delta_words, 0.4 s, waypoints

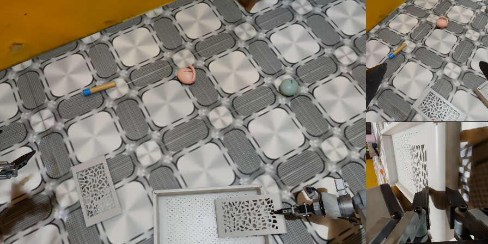R 340 1102 118, -87 50 -4, 50 87 3, 17. L -385 651 231, 40 59 70, 87 -1 -49, 101. Camera 1167, 0 92 39, 100 0 0

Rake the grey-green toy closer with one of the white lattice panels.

R right 4 up 34 near 2 tipnear 1 tipleft 4 close 17
